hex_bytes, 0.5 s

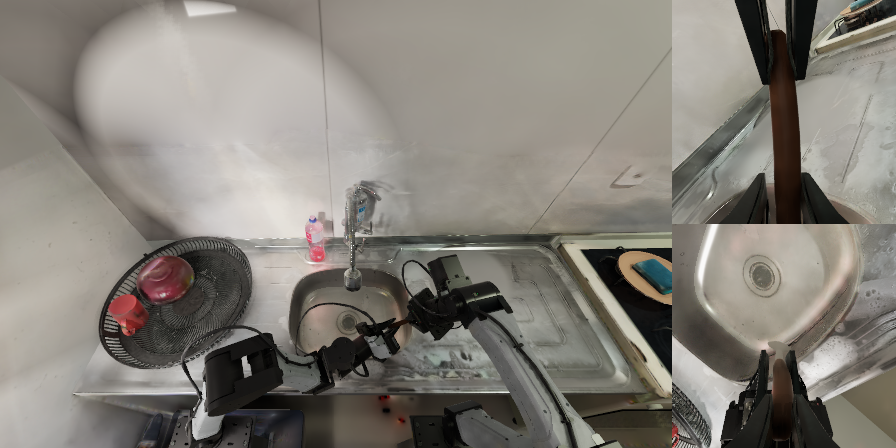R 170 690 281, -36 91 22, 53 39 -75, 11. L 131 747 288, 83 2 56, 50 45 -74, 18. Camera 1013, -3 75 66, 100 3 0

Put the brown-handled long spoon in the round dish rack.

8087FC80080380D80897D8107FE80280E8077F1FFF
